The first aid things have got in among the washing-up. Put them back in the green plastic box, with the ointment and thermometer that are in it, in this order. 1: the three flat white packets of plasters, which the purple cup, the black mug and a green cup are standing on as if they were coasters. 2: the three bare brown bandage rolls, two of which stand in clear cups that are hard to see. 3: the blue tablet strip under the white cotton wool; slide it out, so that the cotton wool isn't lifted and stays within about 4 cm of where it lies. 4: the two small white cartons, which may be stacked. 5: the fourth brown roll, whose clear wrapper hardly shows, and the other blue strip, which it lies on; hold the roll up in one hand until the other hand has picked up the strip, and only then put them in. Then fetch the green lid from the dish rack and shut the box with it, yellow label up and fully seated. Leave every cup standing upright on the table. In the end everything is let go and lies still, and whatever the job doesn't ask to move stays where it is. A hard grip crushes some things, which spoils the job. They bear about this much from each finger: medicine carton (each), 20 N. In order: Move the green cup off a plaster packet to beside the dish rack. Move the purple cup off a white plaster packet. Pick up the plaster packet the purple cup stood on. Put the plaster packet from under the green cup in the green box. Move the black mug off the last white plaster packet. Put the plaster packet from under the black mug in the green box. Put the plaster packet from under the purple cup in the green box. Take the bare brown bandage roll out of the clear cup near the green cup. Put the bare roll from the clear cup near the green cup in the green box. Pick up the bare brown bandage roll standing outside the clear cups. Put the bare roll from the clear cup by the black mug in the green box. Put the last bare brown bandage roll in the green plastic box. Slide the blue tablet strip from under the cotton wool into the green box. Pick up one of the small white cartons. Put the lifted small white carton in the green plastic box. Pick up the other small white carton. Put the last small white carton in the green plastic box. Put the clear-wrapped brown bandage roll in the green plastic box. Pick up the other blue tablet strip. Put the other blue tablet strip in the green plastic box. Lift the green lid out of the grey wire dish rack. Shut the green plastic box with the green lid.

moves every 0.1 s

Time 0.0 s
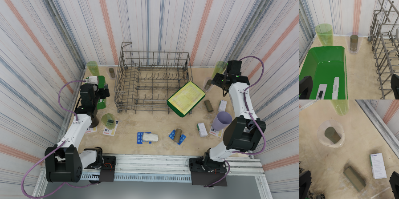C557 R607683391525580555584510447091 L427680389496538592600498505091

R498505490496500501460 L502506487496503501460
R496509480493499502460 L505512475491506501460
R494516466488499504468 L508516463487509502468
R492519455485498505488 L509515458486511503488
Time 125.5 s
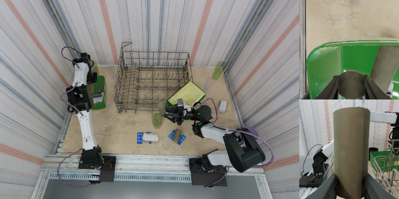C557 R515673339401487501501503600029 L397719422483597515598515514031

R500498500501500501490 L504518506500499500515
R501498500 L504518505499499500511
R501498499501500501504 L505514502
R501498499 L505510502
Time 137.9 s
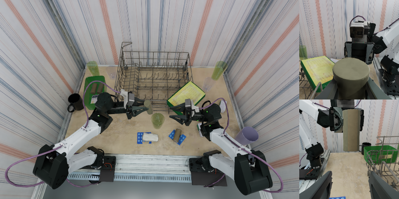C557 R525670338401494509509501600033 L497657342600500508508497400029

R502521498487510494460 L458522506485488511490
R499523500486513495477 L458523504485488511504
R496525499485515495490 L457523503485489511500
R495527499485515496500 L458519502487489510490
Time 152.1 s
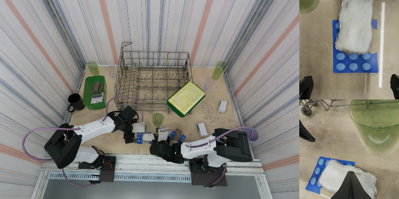C557 R506722329462554575592528526000 L483726330541591500502499400090

L504510491
L502507493
L500505495
L498504496
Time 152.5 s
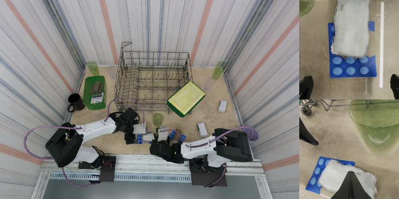C557 R506722329462554575592528526000 L484727329541591500500500400090

L498504496
L498504495
L498505495
L498505495
L498505495
L497505495
L497505494
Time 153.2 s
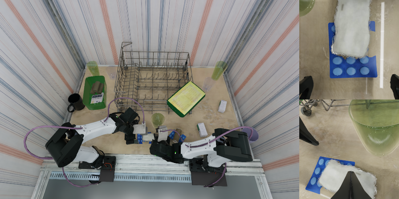C557 R506722329462554575592528526000 L484728329541591500500500400090

L498503495
L499501497
L499501497
L499501497
L499501497
L499501497
L499501497
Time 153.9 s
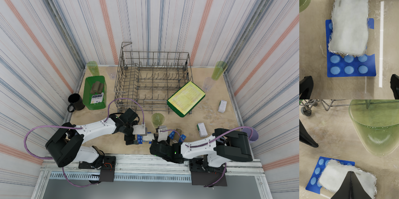C557 R506722329462554575592528526000 L483729328540592499501499400090

L500500498
L501498499
L502497500
L502497499
L502497499
L502497499
L502497499
L502497499
R500508497 L505504501
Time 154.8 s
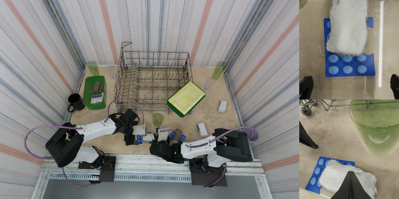C557 R506722329463554575592527526000 L483729328540592499501499400090

R500516494 L508510502
R500519494 L507513502
R499516496 L504515501
R496509499501501505500 L502514501
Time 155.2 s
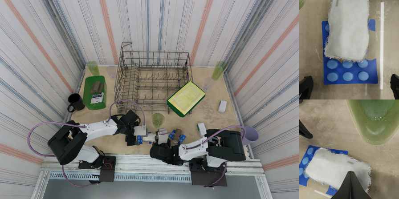C557 R508729327465557574594523527000 L485732328541591500500500400090

R494507500501501506500 L501513501
R494507500501501506500 L501514501
R494507501501501506500 L501514501
R495504500500501505500 L501510501
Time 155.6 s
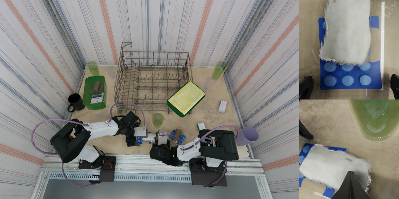C557 R508732327464555576593524526000 L485735328542591500501500400090

R496501499500501505500 L501507501
R497501498499500503500 L500505500
R498501498 L499506499
R498502498 L498506498498499501477
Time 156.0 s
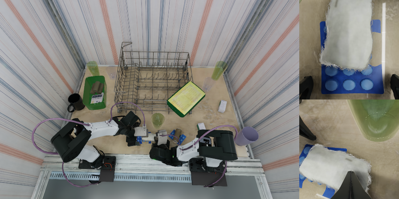C557 R507732327464554576593526526000 L485735329543590501501501400085

R498502498 L498506498498499501477
R498501498 L498505498498499501487
R498501499 L498505498498500502495
R498501499 L498505498498500502495
R498501498 L498505498498500502495
R498501498 L498505498498500502505
R498501498 L498505498
R498501498 L498505498
R498501498 L498505498
R498501498 L492502498
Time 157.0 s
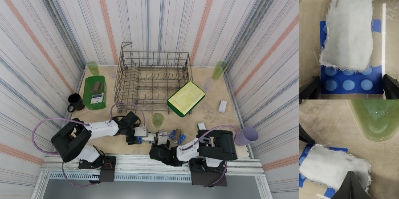C557 R507732327464554576593526526000 L485735329543590501501501400073

R499502499 L486500497
L479499497
L474499495
L470499494
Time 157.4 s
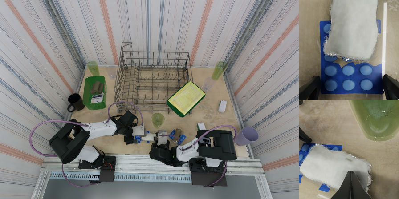C557 R507732327463553576593527526000 L481735330542591502503501400073

L471499492
L471499492499503500500
L471498491498503500500
L469498490498504500500
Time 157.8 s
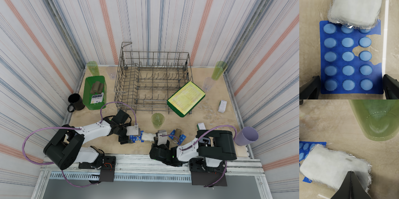C557 R507732327463553576593528526000 L473735330542591503505501400073

L467497489498504500500
L470483489498505500500
L475470488498506499500
L484467488498506499500
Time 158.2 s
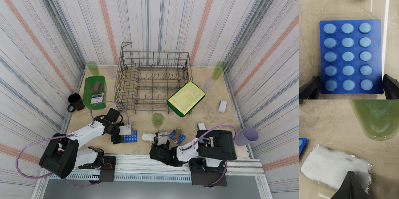C557 R507732327463554576593528526000 L463732330540591504505502400073

R502488497 L482460493497500498500
R504474493 L475458494495494499500
R511462492499500499500 L469462495494488500500
R516453492498500499500 L470467493494487500500
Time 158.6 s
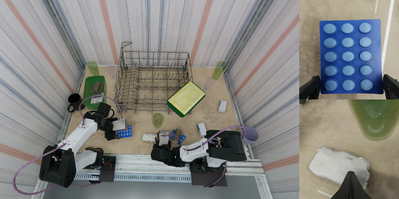C557 R509727325462555574592527527000 L455721333539592508516502401073

R518455495498501499500 L474475490493488500500
R527465498495501495540 L474477491494488500500
R536476501493500492540 L474476494495487500500
R544481503491500490540 L473475496496487501500
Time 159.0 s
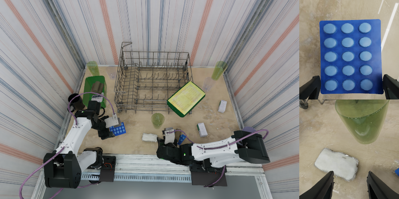C557 R517718323463560570593527526043 L446716334537592510533497406073

R547484506490501490518 L474475497496486501500
R550488505489499488510 L474476497496486501500
R550490504489498487500 L473477497496486502500
R535491501492497490500 L481484495496491502500
